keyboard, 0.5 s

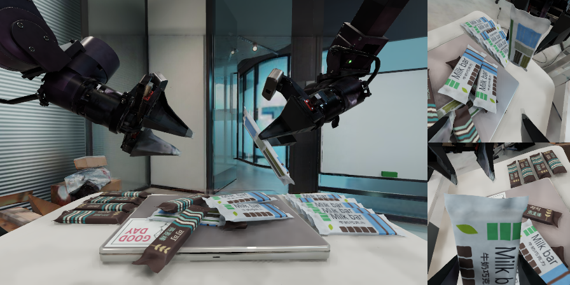R 90 12 349, -88 47 -9, 8 32 94, 49. L -59 17 326, 86 44 25, 47 -50 -73, 62. Camera 181, 0 5 100, 100 0 0

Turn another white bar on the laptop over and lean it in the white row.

R> d75 f42 s24 i14 q2 l31 x43 L> d5 f33 s26 k12 q12 j34
